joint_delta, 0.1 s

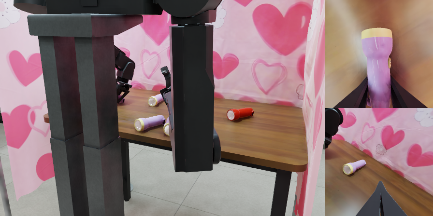R joints -2 2 29 -96 23 -2 10, 445 7 118, 92 39 -2, 36 -83 43, 0. L joints 74 -31 -117 51 -85 10 76, 489 322 19, -31 20 -93, 53 85 1, 36. Camera -569 -399 377, 87 40 -30, 42 -91 0

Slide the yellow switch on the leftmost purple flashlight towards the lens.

R493507515503495490504500 L533480515543517446519484
